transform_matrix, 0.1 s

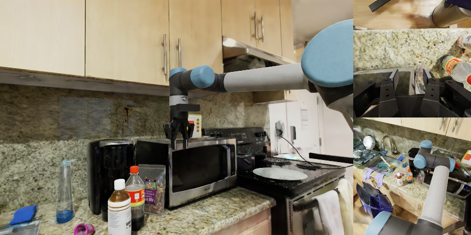R 641 -105 219, 0 0 -100, 50 87 0, 42. Camera 308 526 296, 48 -88 5, -88 -48 -2
matrix: -0.866 0.500 0.003 0.641 0.500 0.866 -0.003 -0.105 -0.004 -0.001 -1.000 0.219; gripper: 0.042

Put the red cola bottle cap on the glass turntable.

matrix: -0.711 0.703 0.000 0.715 0.703 0.711 0.003 -0.021 0.002 0.002 -1.000 0.211; gripper: 0.058
